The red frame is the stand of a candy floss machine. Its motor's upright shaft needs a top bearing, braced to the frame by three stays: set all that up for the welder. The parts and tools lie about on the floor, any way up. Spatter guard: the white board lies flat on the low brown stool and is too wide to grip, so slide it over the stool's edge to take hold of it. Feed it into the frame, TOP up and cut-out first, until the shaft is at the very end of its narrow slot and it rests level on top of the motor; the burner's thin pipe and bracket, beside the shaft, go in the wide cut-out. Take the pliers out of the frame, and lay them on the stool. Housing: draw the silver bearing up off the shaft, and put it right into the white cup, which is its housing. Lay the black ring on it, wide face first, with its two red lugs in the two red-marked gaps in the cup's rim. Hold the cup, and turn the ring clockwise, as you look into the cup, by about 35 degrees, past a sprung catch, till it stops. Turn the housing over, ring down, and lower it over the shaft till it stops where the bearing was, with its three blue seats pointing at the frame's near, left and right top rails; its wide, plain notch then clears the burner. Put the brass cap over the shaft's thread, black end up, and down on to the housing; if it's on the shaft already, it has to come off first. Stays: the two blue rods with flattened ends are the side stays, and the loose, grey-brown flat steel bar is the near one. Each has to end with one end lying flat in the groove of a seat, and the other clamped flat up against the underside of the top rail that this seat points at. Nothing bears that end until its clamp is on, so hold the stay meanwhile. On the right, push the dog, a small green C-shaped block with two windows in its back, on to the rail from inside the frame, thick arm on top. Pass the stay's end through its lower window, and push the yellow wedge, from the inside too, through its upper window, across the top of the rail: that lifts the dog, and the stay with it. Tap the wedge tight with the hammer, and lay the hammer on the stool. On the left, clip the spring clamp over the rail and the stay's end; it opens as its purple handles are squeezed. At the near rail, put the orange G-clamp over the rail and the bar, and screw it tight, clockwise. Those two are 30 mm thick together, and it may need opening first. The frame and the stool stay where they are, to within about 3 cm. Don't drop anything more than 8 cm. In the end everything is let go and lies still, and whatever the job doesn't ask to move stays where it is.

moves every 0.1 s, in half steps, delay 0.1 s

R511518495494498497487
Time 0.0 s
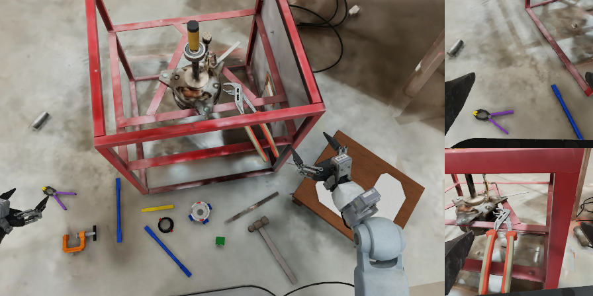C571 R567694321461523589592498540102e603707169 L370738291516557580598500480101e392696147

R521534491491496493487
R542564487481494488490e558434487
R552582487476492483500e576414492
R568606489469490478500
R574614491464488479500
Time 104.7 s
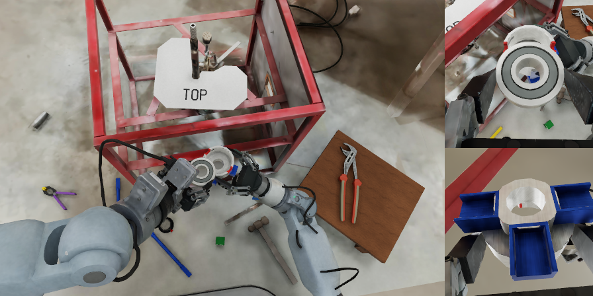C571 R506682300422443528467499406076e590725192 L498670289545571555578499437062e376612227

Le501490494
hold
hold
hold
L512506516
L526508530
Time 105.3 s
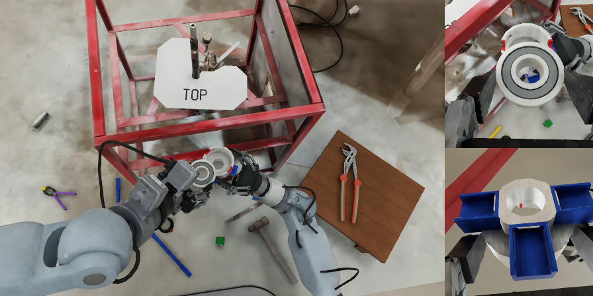C571 R506682300422443528467499406076e590725192 L499670289545571554577499437062e377611227

L532512536
L528510536
L517508524e526478519
L514506520e523476513
L512506520500498502490
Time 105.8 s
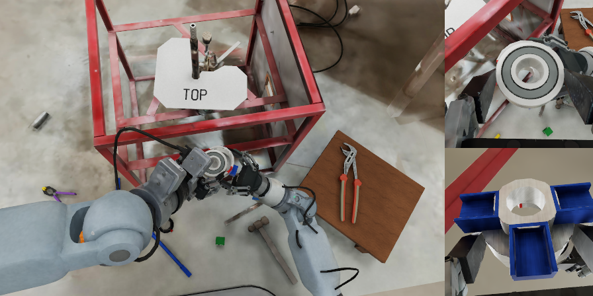C571 R506682300422443528467499406076e590725192 L505673295545571554577499436062e383607235

L514506520
L510506515
L505506511
L503510506
L501514504
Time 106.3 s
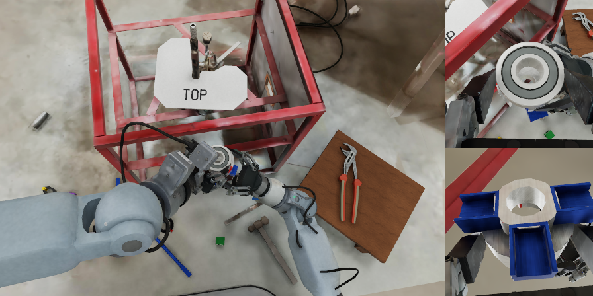C571 R506682300422443528467499406076e590725192 L507674299545571554578500437062e386605238

L502516502e506494503
L502516500e506490501
L500510498
hold
hold
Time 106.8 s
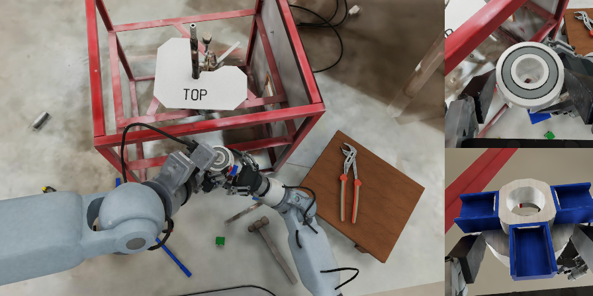C571 R506682300422443528467499406076e590725192 L507677299544571554578499437062e387605238

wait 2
L502504500
L502510500
L500514500
L500516498
L500516498
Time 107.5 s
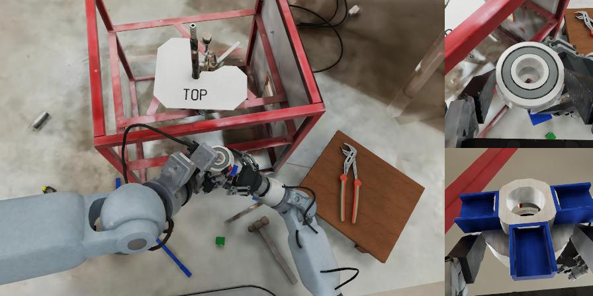C571 R506682300422443528467499406076e590725192 L507678300544571555578500437062e387605239

L500516498
L500516498
L500518498
L500518498
L500518498
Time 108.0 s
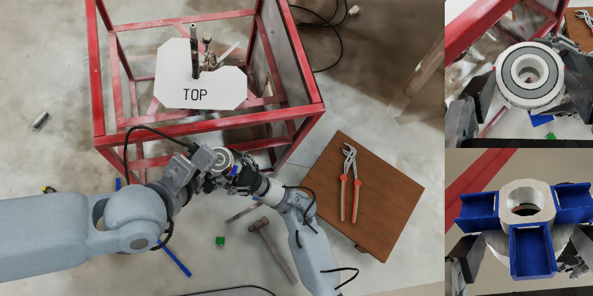C571 R505682300422444528467499406076e590725192 L508681300545571555578500437062e388606240

L500512498
L498506498
L498504498
L498506498
L498506498
L498504498
L499504496
L498504498
L498506498
L498506498
L498504498
L499504496
L498504498
L498506498
L498506498
L498504498
L499504496
L498504498
L498506498
L498506498
L498504498
L499506496
L498504498
L498504498
L498506498
L498504498500498500514
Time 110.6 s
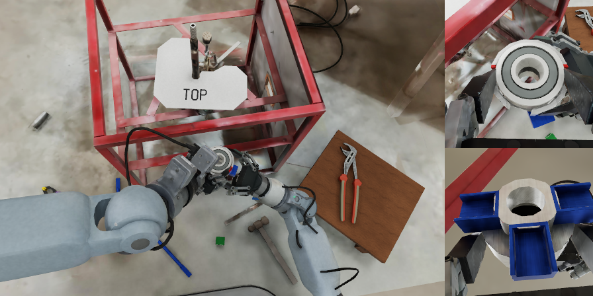C571 R505682300422443528467499406076e590725192 L508682300545571555578500437062e388606241

L498504498500500500510
L499488496498500502509
L499474496
L494454497
L491448495
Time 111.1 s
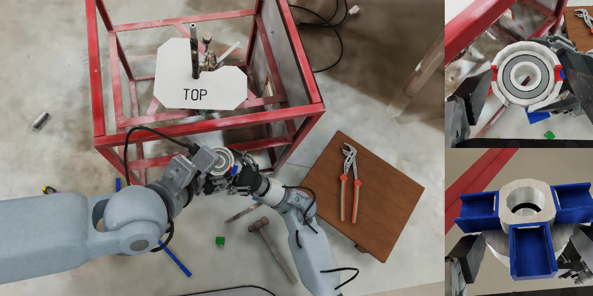C571 R506683300422444528467499406076e590725192 L508679299544572554578499437072e388605239

L485440490
L482436486
L489458493
L496484501
hold
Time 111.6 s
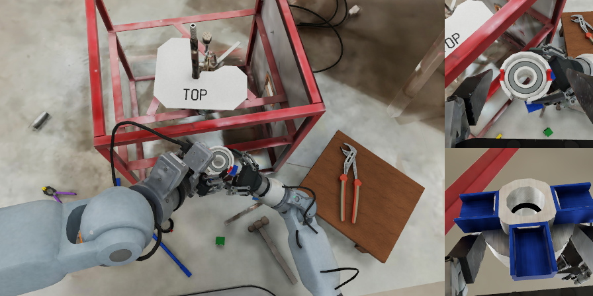C571 R506683300422444528467499406076e590725192 L505667296544571555578500437072e384603231

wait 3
L478510497501502494500
L458518495504502488500
L432538483500504482500
L417548475499506478500
L410566476497502479500
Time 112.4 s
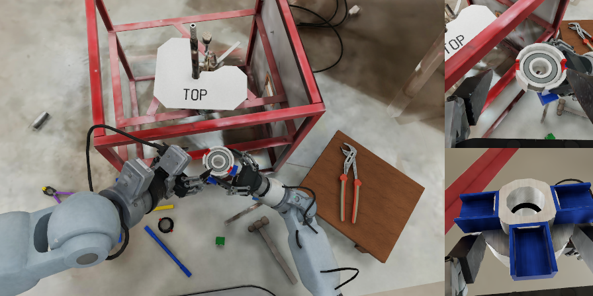C571 R506682300422444528467499406076e590725192 L494669296552564556576495435072e372617220

L418580477494502485500
L440600482491504491500
L455612490491502495500
L473626492490506499500
L482634498492508503500
